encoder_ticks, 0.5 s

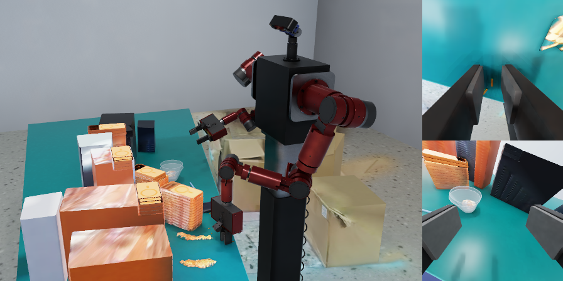R joints 52 -92 77 115 -51 -14 -153, 289 -423 175, 93 3 -37, 14 -95 28, 78. L joints -102 -104 121 -86 6 103 -43, 398 284 16, 0 0 -100, 20 -98 0, 19. Camera 937 1620 935, -32 -88 -34, -94 34 0
2638,1005,2925,3359,1469,1891,306,78,888,868,3425,1068,2112,3225,1558,19

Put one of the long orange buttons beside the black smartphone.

2638,1005,2925,3359,1469,1891,306,78,890,869,3424,1074,2112,3218,1558,0
